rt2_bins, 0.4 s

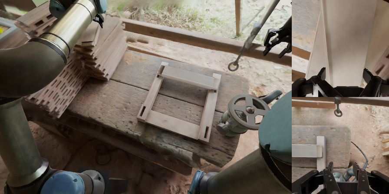R 592 -426 325, 0 0 -100, -23 -97 0, 50. L 824 456 275, 33 4 -94, -12 99 0, 87. Camera 78 -7 763, 50 14 -86, 15 -99 -7

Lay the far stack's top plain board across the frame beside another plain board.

0 128 128 128 128 128 128 110 128 128 127 128 128 128 149
